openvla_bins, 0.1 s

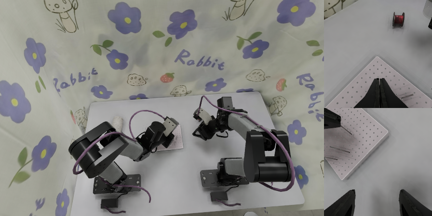R 169 109 895, -56 30 77, 61 -49 63, 46. L 48 105 908, 59 -24 77, 72 60 -36, 0. Camera 898, -1 -52 -86

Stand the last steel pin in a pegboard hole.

128 128 128 128 128 128 132 128 128 128 128 128 128 0
